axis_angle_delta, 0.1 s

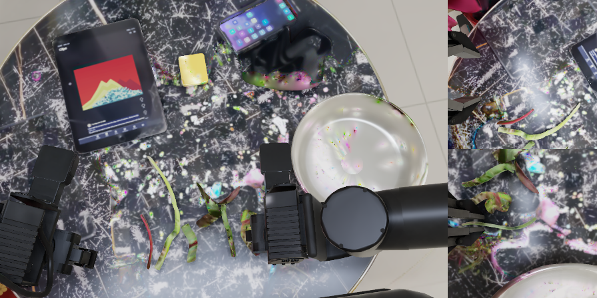R 246 -75 21, 1 0 -100, -8 -100 0, 13. L 255 246 103, 1 0 -100, -33 -94 0, 59. Camera 157 17 892, 28 -4 -96, -12 -99 0

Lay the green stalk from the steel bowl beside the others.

right position: -0.2 -0.1 -0.7; rotation: -0.86 0.47 0.19 0.2; gripper: 1.0
left position: 0.0 0.0 0.0; gripper: 6.0
